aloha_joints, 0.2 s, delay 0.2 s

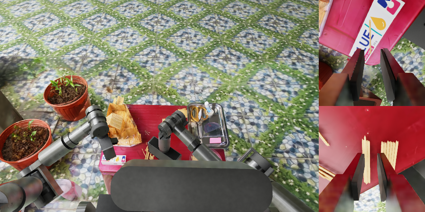R joints 149 -109 -134 -48 28 103 83, 419 21 21, 1 -1 -100, -59 -81 0, 13. L joints -120 -77 142 -110 -34 116 -2, 435 278 94, 0 1 -100, -87 -49 -1, 16. Camera -37 25 987, 65 2 -76, 3 -100 0
[-2.089, -1.352, 2.481, -1.925, -0.591, 2.030, -0.028, 0.19, 2.598, -1.906, -2.335, -0.844, 0.492, 1.798, 1.442, 0.16]

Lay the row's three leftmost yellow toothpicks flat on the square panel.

[-2.082, -1.349, 2.480, -1.925, -0.590, 2.026, -0.026, 0.19, 2.599, -1.907, -2.334, -0.842, 0.494, 1.790, 1.436, 0.16]
